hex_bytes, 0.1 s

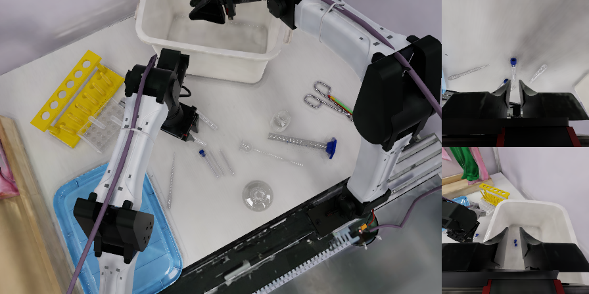R -61 525 421, -98 19 2, 3 3 100, 27. L -85 701 188, 3 100 -4, 43 2 90, 23. Camera 741, -1 98 21, 100 1 0

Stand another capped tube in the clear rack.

800800800800800800A607EE7EB8668117CE818B61
